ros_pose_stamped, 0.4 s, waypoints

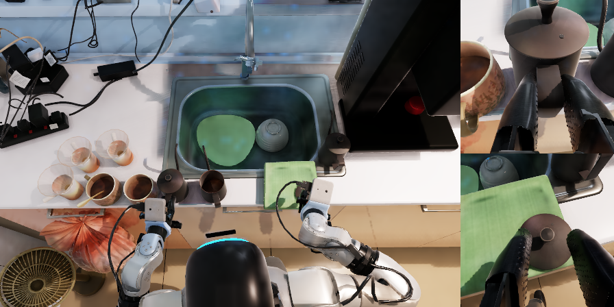R 230 -239 98, 72 -30 -62, -39 -92 -1, 32. L 273 155 85, 87 -20 -44, -22 -98 0, 17. Camera 11 -5 862, 44 -4 -90, -14 -99 -3
right_pose: {position: {x: 0.2297, y: -0.2390, z: 0.0984}, orientation: {x: 0.883, y: -0.181, z: 0.426, w: 0.081}}
right_gripper: {position: 0.0318}
left_pose: {position: {x: 0.2728, y: 0.1551, z: 0.0846}, orientation: {x: 0.845, y: -0.092, z: 0.524, w: 0.059}}
left_gripper: {position: 0.0175}

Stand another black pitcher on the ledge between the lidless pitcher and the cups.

right_pose: {position: {x: 0.2298, y: -0.2391, z: 0.0984}, orientation: {x: 0.883, y: -0.181, z: 0.426, w: 0.081}}
right_gripper: {position: 0.0325}
left_pose: {position: {x: 0.2716, y: 0.1520, z: 0.0715}, orientation: {x: 0.844, y: -0.095, z: 0.525, w: 0.061}}
left_gripper: {position: 0.0000}
